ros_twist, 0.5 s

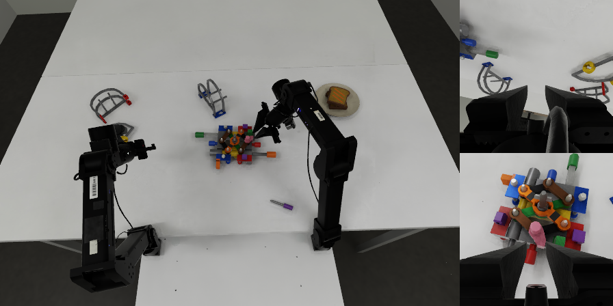R 361 -85 96, -12 61 -79, 98 17 -1, 24. L 270 305 174, 64 -14 -76, -2 98 -20, 25. Camera -170 9 908, 49 0 -87, -3 -100 -2

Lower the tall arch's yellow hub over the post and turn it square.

right_twist: {linear: {x: 0.002, y: -0.005, z: -0.001}, angular: {x: -0.01, y: 0.00, z: -0.01}}
right_gripper: {position: 0.024}
left_twist: {linear: {x: 0.000, y: 0.000, z: 0.000}, angular: {x: 0.00, y: 0.00, z: 0.00}}
left_gripper: {position: 0.026}
